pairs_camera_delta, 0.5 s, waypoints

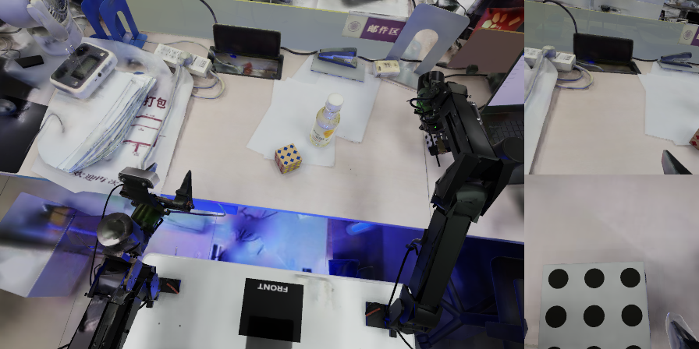R 525 -112 852, 61 30 73, -1 93 -38, 87. L -208 -7 656, 28 -82 50, 96 19 -21, 88. Camera 785, 2 -37 -93

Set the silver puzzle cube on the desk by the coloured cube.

R: position x=+14 y=+5 z=+15 rotation rx=-0.6 ry=+0.6 rz=-0.5 grip=-45 | L: position x=+0 y=+0 z=+0 rotation rx=+0.0 ry=+0.0 rz=-0.1
